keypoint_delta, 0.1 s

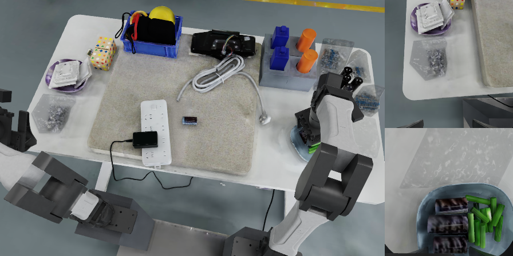R 358 843 367, 31 95 8, 28 -1 -96, 61. L -456 700 290, 14 83 55, 97 -1 -23, 73. Camera 873, 0 91 42, 100 0 0

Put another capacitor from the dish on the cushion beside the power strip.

R501515502496505495498499486 L500500500500500500500500500
